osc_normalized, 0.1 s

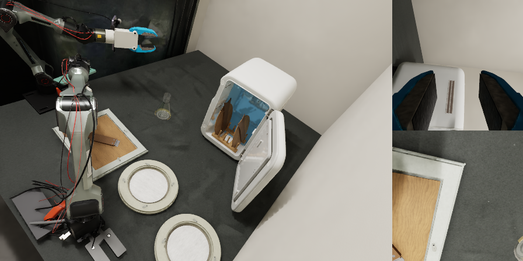R 101 95 54, 7 12 -99, 88 45 11, 23. L 460 253 322, 97 -23 2, 1 12 99, 49. Camera -44 -707 863, 52 50 -69, 83 -50 27

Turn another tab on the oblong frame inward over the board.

[-0.003, -0.001, -0.001, -0.003, -0.001, 0.004, 0.71, 0.000, 0.000, 0.000, 0.000, 0.000, 0.000, 0.37]
